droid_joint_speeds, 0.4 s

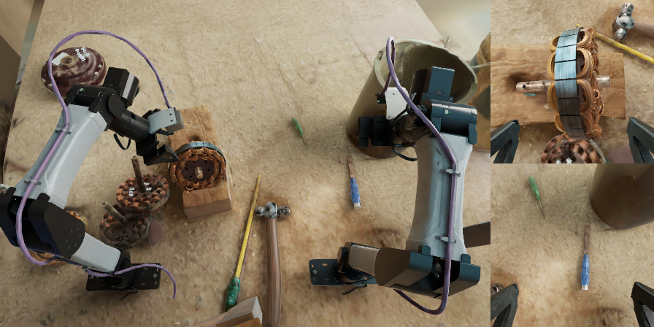R joints -14 74 90 -78 -7 -12, 276 -360 318, 49 0 -87, -1 -100 0, 90. L joints -12 90 91 -77 31 58, 292 158 263, 8 -55 -83, -97 -25 7, 85. Camera -119 -30 904, 48 -1 -88, -2 -100 -1

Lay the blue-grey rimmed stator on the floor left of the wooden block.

[0.00, 0.00, 0.00, 0.00, 0.00, 0.00, 0.00, -0.07, 0.30, -0.01, 0.03, 0.17, -0.17, 0.05]
